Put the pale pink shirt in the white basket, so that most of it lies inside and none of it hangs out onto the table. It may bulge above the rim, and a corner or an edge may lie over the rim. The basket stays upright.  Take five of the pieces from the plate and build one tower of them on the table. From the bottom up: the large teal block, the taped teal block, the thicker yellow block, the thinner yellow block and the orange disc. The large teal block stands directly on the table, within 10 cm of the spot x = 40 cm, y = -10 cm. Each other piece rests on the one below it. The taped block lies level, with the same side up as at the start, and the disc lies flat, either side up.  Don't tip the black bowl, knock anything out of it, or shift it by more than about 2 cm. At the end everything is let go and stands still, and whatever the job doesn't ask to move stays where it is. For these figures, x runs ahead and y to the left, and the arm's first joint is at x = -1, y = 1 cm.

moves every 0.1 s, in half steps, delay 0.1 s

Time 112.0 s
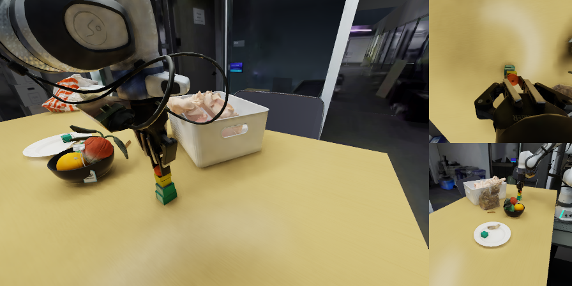C526 R468560338502600501427501569038e410431253

R498498500500500500515
R498498500500500500506
hold
hold
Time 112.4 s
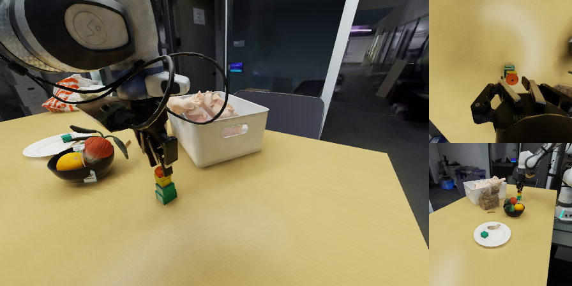C526 R468560338502600501427501569055e410431253

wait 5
R498476498
R498454498
R498420500
R500394502
R505384511498502500522
